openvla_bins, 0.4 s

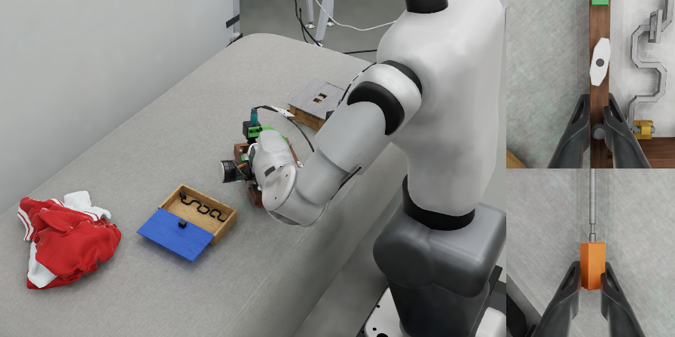R 164 -20 1418, -60 68 42, -32 -69 65, 12. L 0 28 1333, -21 40 89, 95 -14 28, 9. Camera 895, 1 -77 -64

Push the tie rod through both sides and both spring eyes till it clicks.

118 130 124 128 128 128 0 128 128 128 128 128 128 0
